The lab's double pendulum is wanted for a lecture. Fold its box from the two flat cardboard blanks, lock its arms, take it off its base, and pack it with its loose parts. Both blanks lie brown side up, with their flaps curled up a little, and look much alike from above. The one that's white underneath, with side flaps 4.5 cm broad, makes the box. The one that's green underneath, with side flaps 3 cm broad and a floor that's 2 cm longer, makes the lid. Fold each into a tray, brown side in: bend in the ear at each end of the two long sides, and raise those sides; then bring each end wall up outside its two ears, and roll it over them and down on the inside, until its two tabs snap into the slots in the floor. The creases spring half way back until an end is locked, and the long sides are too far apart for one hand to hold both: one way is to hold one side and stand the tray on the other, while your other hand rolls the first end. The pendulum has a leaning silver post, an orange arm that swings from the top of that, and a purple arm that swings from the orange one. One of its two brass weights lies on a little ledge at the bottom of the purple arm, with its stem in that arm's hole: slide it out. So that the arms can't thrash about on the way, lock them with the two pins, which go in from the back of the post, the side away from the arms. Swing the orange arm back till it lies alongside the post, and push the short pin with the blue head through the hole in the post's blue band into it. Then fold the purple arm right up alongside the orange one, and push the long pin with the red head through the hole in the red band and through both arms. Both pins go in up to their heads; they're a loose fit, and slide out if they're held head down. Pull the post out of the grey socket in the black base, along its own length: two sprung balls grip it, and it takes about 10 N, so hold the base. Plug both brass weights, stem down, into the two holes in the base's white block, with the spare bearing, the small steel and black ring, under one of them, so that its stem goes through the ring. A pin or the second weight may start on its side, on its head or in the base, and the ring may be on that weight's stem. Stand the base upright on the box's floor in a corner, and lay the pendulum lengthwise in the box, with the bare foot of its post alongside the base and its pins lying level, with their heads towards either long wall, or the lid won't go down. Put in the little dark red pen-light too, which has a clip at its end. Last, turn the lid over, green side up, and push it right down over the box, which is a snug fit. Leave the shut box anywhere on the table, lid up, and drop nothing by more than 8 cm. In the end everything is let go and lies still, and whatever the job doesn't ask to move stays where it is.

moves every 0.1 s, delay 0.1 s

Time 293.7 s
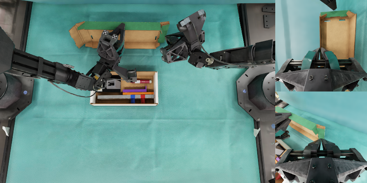C579 R528655332450559564581506558000 L494641333544501590500600499002

R497510501500495497500 L500505495
R500510502500498497500 L500505496
R503510504 L500505496
R503510503 L500505495
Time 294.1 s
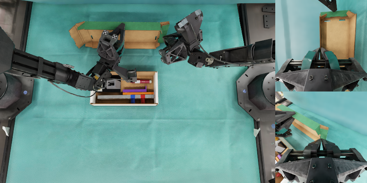C579 R526655332447559561578506562000 L494641333544501590500600499002

R503509504 L500505495
R503509504 L501505495
R503507503 L500505495
R502504501 L500505495
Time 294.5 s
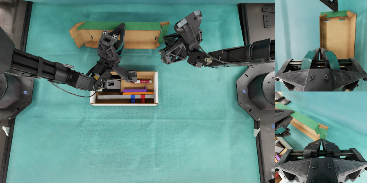C579 R527656333449560562579505561000 L494641333544501590500600499002

R501502500 L500504496
L500505495
L500505495
L500505495
L500505496
L500505496
L500504496
L500504496
L500505496
R500500501500500500526 L500505496
R500500500499500500526 L501505495
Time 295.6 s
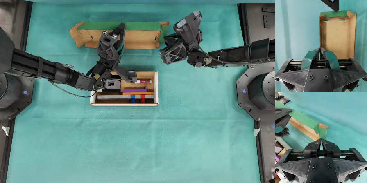C579 R527657333449560562579504561007 L494641333544501590500600499002

R501501500499500500518 L500505495
L501504495
L501505495
L500505496
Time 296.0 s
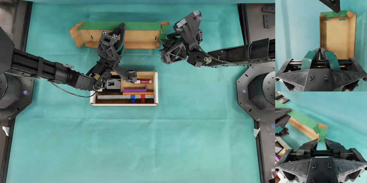C579 R527657333449561561579504561025 L494641333544501590500600499002

L500504496
R499499494500496501500 L500505496
R498498488501491501500 L500506496
R492499488501490501500 L500505496
R487499491501491500500 L500505496
R490500495500494500500 L500504496
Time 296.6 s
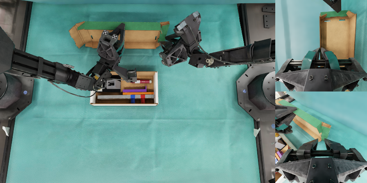C579 R525657330443560557573505568025 L494641333544501590500600499002

R490500499499502500500 L500504495
R490500503499509499500 L501505495
R492501502500508499500 L501505495
R493500499500511500500 L500504496
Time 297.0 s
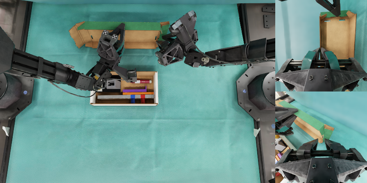C579 R522657331447560560577505564025 L494641333544501590500600499002

R495501499499515499500 L501504495
R495500499499519499500 L500504496
R496501499499520499500 L500505496
R496500501499520499500 L501504495
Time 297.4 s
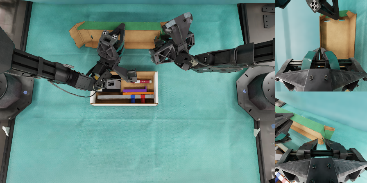C579 R521657332461561569589504546025 L494641333544501590500600499002

R498501502499520498500 L501505495
R499500503499521499500 L500505496
R500500503500521499500 L501504496
R502500504500521498500 L500505496
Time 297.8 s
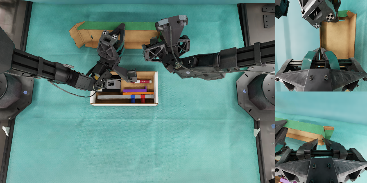C579 R521657334480562576597503522025 L494641333544501590500600499002

R502500505499520498500 L500505496
R501500503500513499500 L500504495
R501499502500506499500 L501504495
R500499502 L500504496
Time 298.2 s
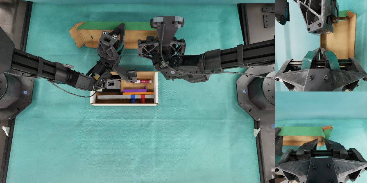C579 R522657334495562578600502505025 L494641333544501590500600499002

L501504495
L501505496
R499498502 L500505496
L500505496
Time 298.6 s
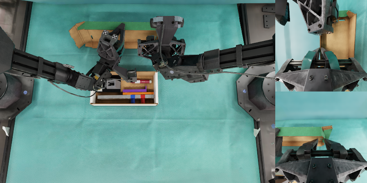C579 R522657334495562578600501505025 L494641333544501590500600499002

L500506495
L500505496
L500505496
R501502500500503500475 L501504495
R502505499500506500475 L500506496
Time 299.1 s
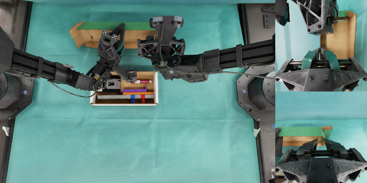C579 R522657335496562579600501504013 L494641333544501590500600499002

R503506499500506500487 L500504496
R502504497500503500500 L500504495
R501502497 L500505496
R500502497 L500506496
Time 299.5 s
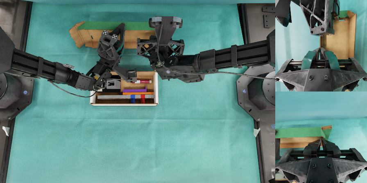C579 R523658335500561579600500500000 L494641333544501590500600499002

R500502497 L500505496
R500501497 L500505495
R500501497 L500505496
R500501498 L500505496
L500506496
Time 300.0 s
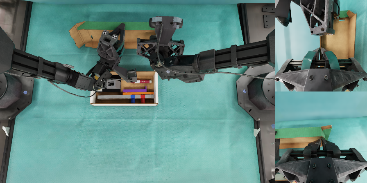C579 R523658335500561579600501499000 L494641333544501590500600499002

R499501498 L501505496
R500501498 L500505496
L500505496
L500505496
L500505496
L501505495
L500504496
R500500500500500501526 L500505496
R501500500500500500526 L500504496
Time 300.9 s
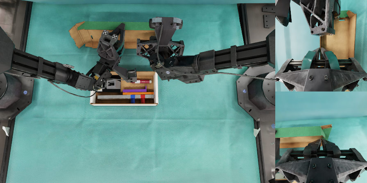C579 R523658335500562579600501499007 L494641333544501590500600499002

R501501500500500500518 L500505495
R502500503 L499505497
R502500503 L500505496
R502500503 L500505496
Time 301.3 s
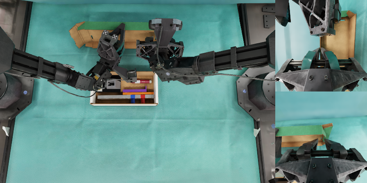C579 R522658334499562579600501500025 L494641333544501590499600499002

R502500502 L500505496
L500505496
L500505496
L501505495
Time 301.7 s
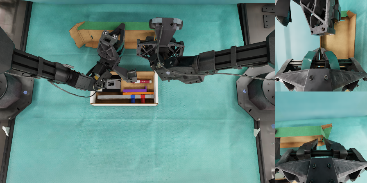C579 R523658334500562579600501499025 L494641333544501590499600499002

L500505496
L500505496
L500504496
R499499493 L499505496
R499499487 L500505496
R498498485 L500505496
R496498483 L500505496
R496498485 L500505496
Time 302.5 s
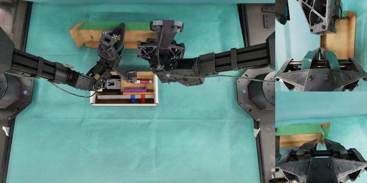C579 R524658331501561579600501498025 L494641333544501590499600499002

R496498486 L500506496
R496498487 L500505496
R496498487 L500505496
R495497488 L500505496
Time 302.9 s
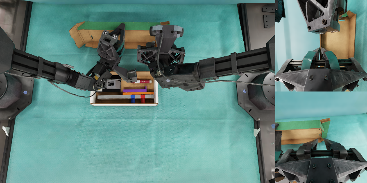C579 R524658328501561579600500498025 L494641333544501590499600499002

R496499491 L500505496
R495498493 L500505496
R495498495 L500505496
R496498496 L500505496
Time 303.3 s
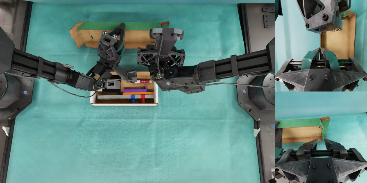C579 R524658327501561579600500498025 L494641333544501590499600499002

R496497496 L500505496
R496498496 L500505496
R496498496 L500505496
R496498497 L500505496
R498498499 L499505496
L500504496
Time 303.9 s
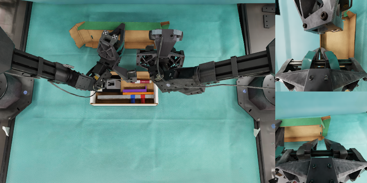C579 R523658326500561579600501499025 L494641333544501590499600499002

L500505495
L500505496
L500505496
L500505497
L500505496
R505499499500492500475 L500505496
R509498499500485501475 L500505496
R514499498500481500488 L500505496
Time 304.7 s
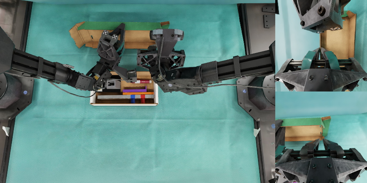C579 R523657326494562579600502506000 L494641333544501590499600499002

R516501497501480500500 L500505496
R518501497501479500500 L500504496
R518502497501479500500 L500505496
R518502498501479499500 L500505496
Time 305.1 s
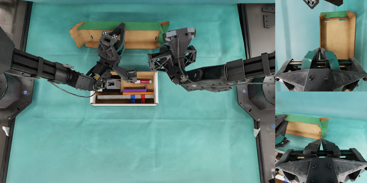C579 R527656324473561575595505531000 L494641333544501590499600499002

R519504499501479499500 L500505496
R518505509500482498500 L500505496
R516506517500485498500 L500505496
R512508525500492498500 L500505496
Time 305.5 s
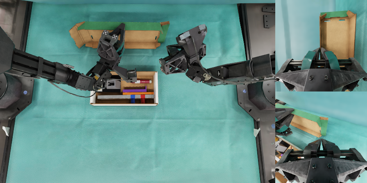C579 R531655325455560566585506552000 L494641333544501590499600499002

R507508525500497497500 L500505496
R505509521500499497500 L500505496
R504509514 L499505496
R500509509 L500504496
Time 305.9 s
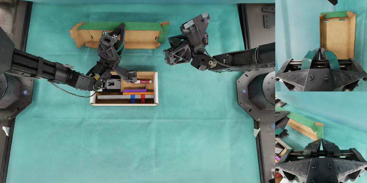C579 R531655332453559565584506555000 L494641333544501590499600499002

R496509507 L500505496
R493508505500499498500 L500505496
R497508505 L500505496
R498509503499497497500 L500505495
